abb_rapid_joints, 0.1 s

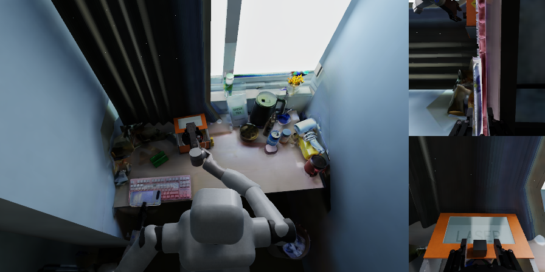R joints 47 -6 -61 -59 48 16 -48, 645 93 142, 93 12 -34, 13 -99 0, 44. L joints 57 40 2 -87 60 -4 64, 224 371 31, 98 -19 5, 4 -1 -100, 21. Camera -105 27 1335, 50 -1 -87, -5 -100 -2
T_ROB_R: MoveAbsJ [46.6,-5.9,-60.7,-59.2,47.9,16.2,-47.9], vmax, fine, tool0;
T_ROB_R: g_MoveTo 43.5;
T_ROB_L: MoveAbsJ [56.5,40.0,2.2,-87.0,60.0,-4.3,63.8], vmax, fine, tool0;
T_ROB_L: g_MoveTo 21.2;

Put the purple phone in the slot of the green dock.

T_ROB_R: MoveAbsJ [46.7,-6.1,-60.6,-59.0,47.9,16.0,-47.9], vmax, fine, tool0;
T_ROB_R: g_MoveTo 44.3;
T_ROB_L: MoveAbsJ [56.8,40.1,1.9,-87.3,59.9,-4.4,63.7], vmax, fine, tool0;
T_ROB_L: g_MoveTo 0.0;
